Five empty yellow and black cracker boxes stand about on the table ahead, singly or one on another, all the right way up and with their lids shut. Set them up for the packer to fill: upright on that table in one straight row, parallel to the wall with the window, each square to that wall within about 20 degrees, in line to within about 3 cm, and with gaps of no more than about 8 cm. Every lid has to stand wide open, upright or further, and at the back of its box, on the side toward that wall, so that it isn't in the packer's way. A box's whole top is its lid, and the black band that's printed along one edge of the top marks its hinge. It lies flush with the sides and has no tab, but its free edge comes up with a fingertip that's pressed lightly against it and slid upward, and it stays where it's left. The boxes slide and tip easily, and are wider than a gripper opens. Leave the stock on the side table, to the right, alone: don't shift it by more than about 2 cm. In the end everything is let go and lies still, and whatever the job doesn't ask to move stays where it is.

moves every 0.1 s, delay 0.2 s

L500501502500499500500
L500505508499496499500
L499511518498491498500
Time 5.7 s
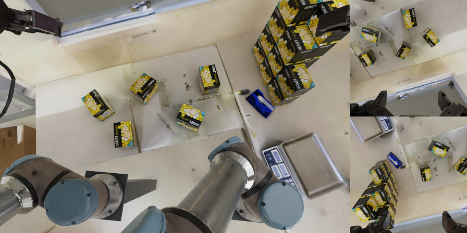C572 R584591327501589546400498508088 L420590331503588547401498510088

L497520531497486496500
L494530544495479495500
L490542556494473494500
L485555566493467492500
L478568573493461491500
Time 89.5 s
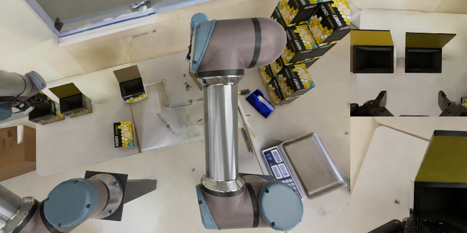C572 R520748411501600500553500415005 L320728338507600506597492524088

R498498499
hold
hold
hold
hold
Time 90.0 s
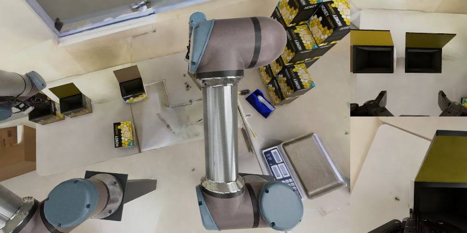C572 R518746411501600500556500417005 L320728338507600506597492524088

hold
R496502500500498500495
R483506498500491500495
R464511495499481499495
R441519490499469499495
R419526483499458498495
R402532475499448498495
R389536468499441498495
R383539461499437498495
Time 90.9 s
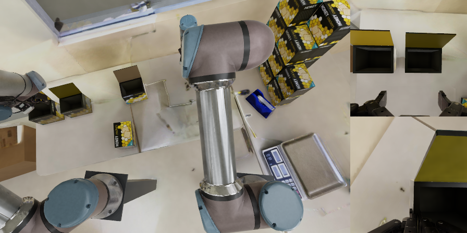C572 R505749409501600501573499432005 L320728338507600506597492524088

R409531468499451498495
R411531463499452498495
R415530461499454498495
R417530458499454498495
R425528460499458498495
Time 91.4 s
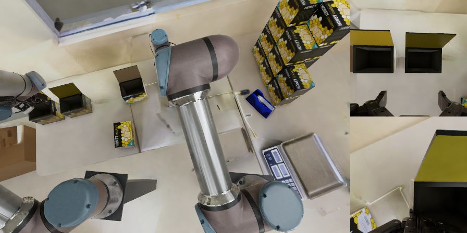C572 R475758400503600501598498482005 L320728338507600506597492524088

R442522467499467499495
R462516477500478499495
R478510486500487499495
R489507492500493499495
R495504496500497499495
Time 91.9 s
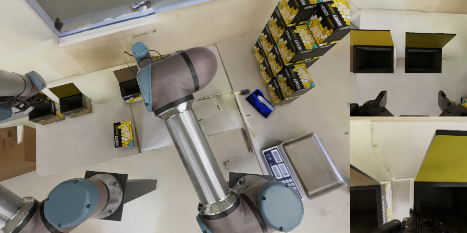C572 R454765390503600502598496521005 L320728338507600506597492524088

R498503498
R500503498
R501503499
R501502499
hold
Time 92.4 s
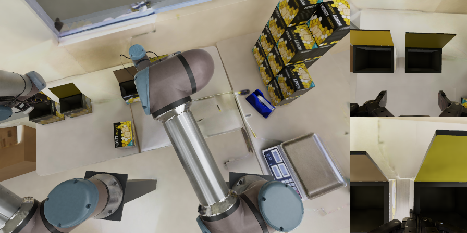C572 R452766389504600502597496525005 L320728338507600506597492524088

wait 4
R501504500
R501509501
R502513501500499501495
R502516502
R503517502
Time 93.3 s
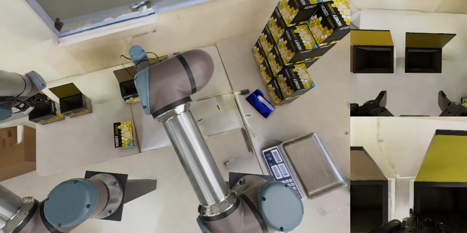C572 R452767388505600502597495525005 L320728338507600506597492524088

R503518502
R502514501500499500535
R502510501500499500535
R501506501500500500535
R501503501500500500535
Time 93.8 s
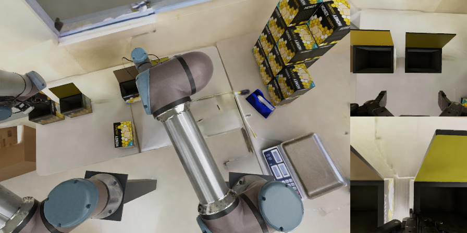C572 R453772388504600502597496526005 L320728338507600506597492524088

R501502501500500500529
R501501500500500500512
hold
hold
hold
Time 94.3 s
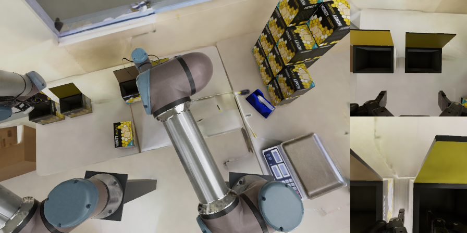C572 R453773388504600501597496526040 L320728338507600506597492524088

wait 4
R499489500
R499479501
R499467499500499500500
R498457498500498500500
R496452487500492500500
R494448478500486500500
R494459480500487500500
R495471484500490500500
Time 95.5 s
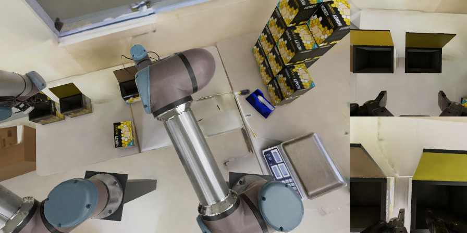C572 R453765387504600501596496528039 L320728338507600506597492524088

R496482491500494500500
R497490496500497500500
R498494499
R498496500
R498497500
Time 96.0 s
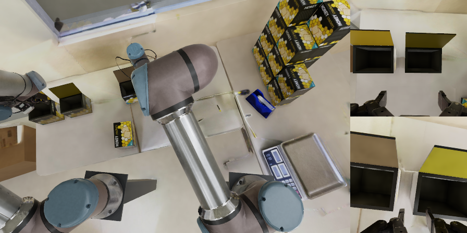C572 R452757383504600501593496537039 L320728338507600506597492524088

R499498500
hold
hold
hold
hold
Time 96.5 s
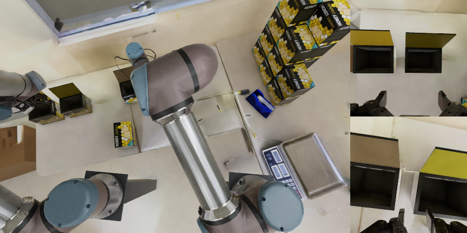C572 R452756383504600501593496538039 L320728338507600506597492524088

hold
R498502496500498500500
R494503486500493499500
R487506471500484498500
R479508452499474497500
R472510434499465495500
R469512417499456494500
R468513404498449493500
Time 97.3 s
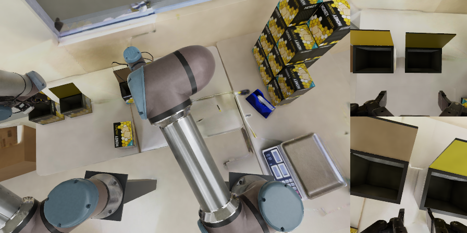C572 R449757377505600502588495548039 L320728338507600506597492524088

R470513394498444492500
R474512389497442492500
R480511387497441491500
R486509391497443491500
R491507398497446492500
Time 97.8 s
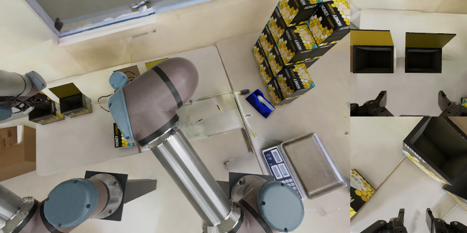C572 R440761348511599504552491585039 L320728338507600506597492524088

R496506411497452492500
R499504426497460494500
R501502446498470495500
R501501465499481497500
R501500480500489498500
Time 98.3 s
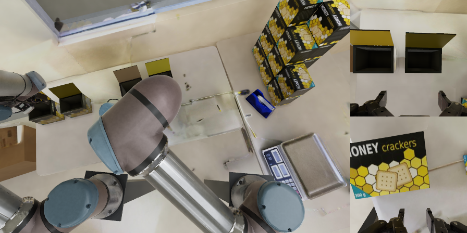C572 R437763319517598508500492600039 L320728338507600506597492524088

R500500490500494499500
R500500496500497500500
hold
hold
hold
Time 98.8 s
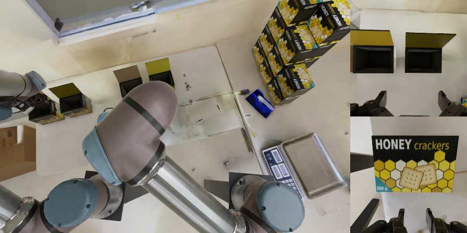C572 R437764312518598509487493599039 L320728338507600506597492524088

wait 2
R499505500
R499510500
R499515500
R500520500
R500519500
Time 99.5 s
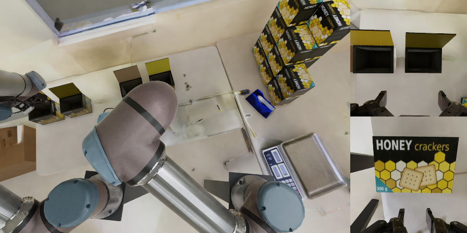C572 R436764312517598509487493599039 L320728338507600506597492524088

R500517500
R500515500
R500513499
R500512499
R500512499
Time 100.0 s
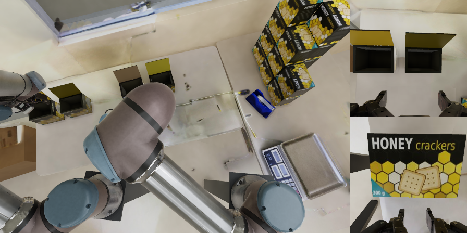C572 R436769312517598509487493599039 L320728338507600506597492524088

R500515499
R500517500
R499519500
R498521499
R494516498
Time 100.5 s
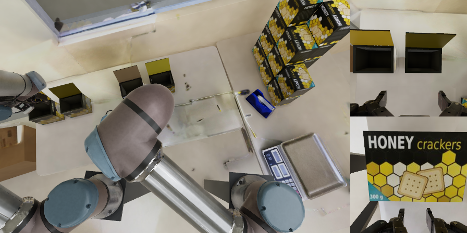C572 R436772312517598509487493599039 L320728338507600506597492524088

R490511497
R488504497
R487498496
R488493496
R488490496
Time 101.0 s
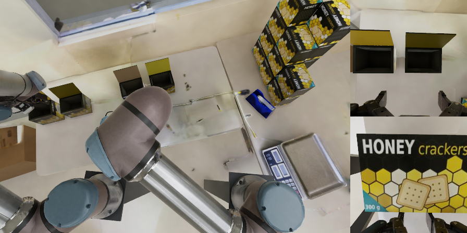C572 R434775312517598510487493599039 L320728338507600506597492524088

R489482496500500501500
R490475497500500502500
R488468496499499509500
R488464495498499516500
R483461494497498523500
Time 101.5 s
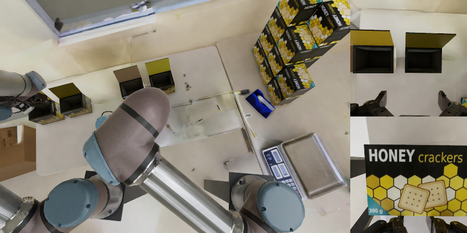C572 R430772311516598509487493599039 L320728338507600506597492524088

R481459495497498527500
R477461494497498524500
R475463494497499520500
R477469495498499513500
R479476496499500508500
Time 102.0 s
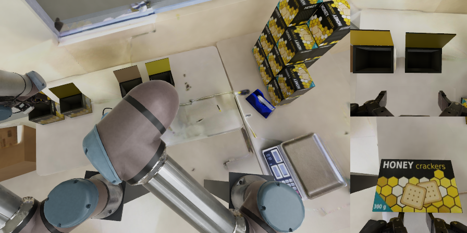C572 R425760309494600507486492599039 L320728338507600506597492524088

R481481497500500504500
R482485497
R481489496
R481492497
R480494497
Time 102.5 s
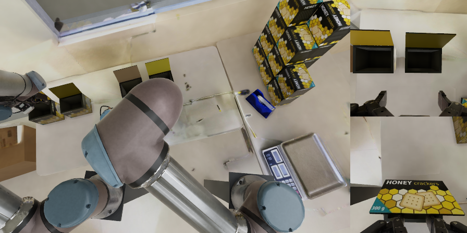C572 R419753308485599506486492599039 L320728338507600506597492524088

R480496497
R480497497
R480499497
R485501497
R487502497
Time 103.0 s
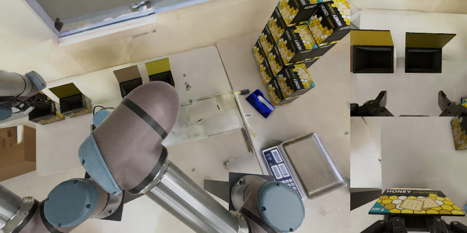C572 R413751307485599506486492599039 L320728338507600506597492524088

R487503497
R489503498
R489502498
R489502498
R490501497
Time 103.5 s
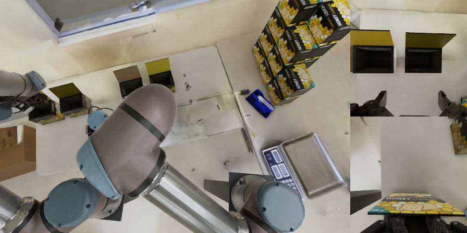C572 R408750307485599506486492599039 L320728338507600506597492524088

R491501497
R491497497
R490494497
R489490497
R488487497
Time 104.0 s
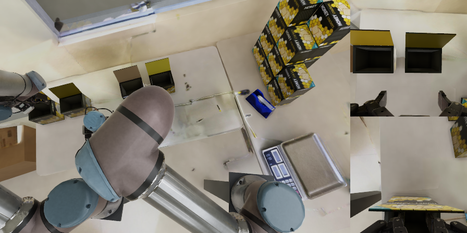C572 R405750306485599506486492599039 L320728338507600506597492524088

R490488498
R493491499
R496495499
R498497500
R499498500
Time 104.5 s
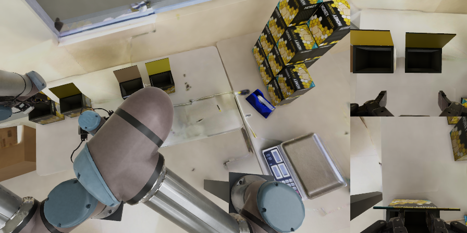C572 R402747305485599506486492599039 L320728338507600506597492524088

hold
R513516523500501498500
R542548563501501494500
R559565582501501492500
R555560571500501492500
R541544550500500495500
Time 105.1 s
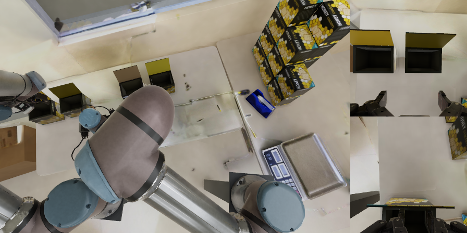C572 R404750311487599506487492599039 L320728338507600506597492524088

R525527528500500497500
R514515514
R508509506
R505505503
R503504501
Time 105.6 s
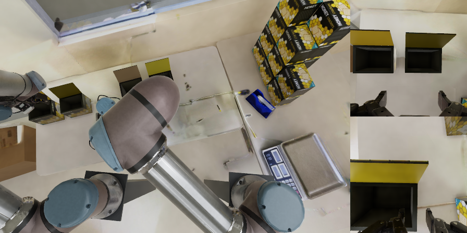C572 R415761325492599507487492599039 L320728338507600506597492524088

R501502500
hold
hold
hold
hold
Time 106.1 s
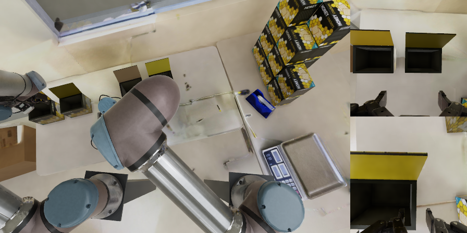C572 R417763326492599507487492599039 L320728338507600506597492524088

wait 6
R500504501
R501508501
R500513502
R501518501
R501519501
R501518501
R501516501
R501514501
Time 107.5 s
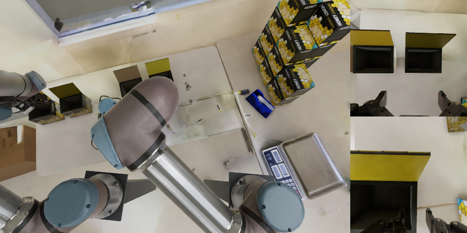C572 R416766326492599507487492599039 L320728338507600506597492524088

R501513501
R501512501
R501514501
R501516501
R501513501500500500461
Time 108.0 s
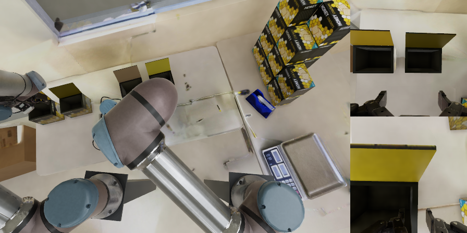C572 R416769326492599507487492599039 L320728338507600506597492524088

R501510500500500500461
R502506500500500500461
R502504500
R502502500499500500469
R502502500499500499485
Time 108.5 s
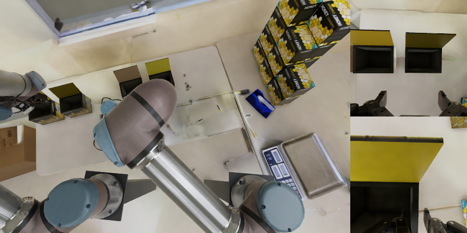C572 R415772326492599507487492599031 L320728338507600506597492524088

R502501500499500499490
R502501500500500499491
R502485500500503500491
R502469500500506500492
R501450500499513501492
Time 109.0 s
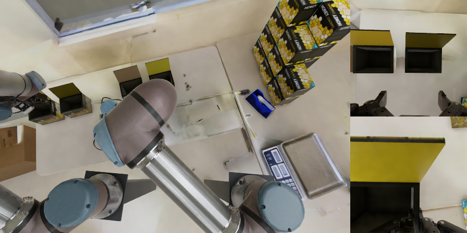C572 R416772326492599507487492599009 L320728338507600506597492524088

R501436500498519501492
R501448500498517501492
R501463499499513501492
R501479499499508501492
R501490500500504500492
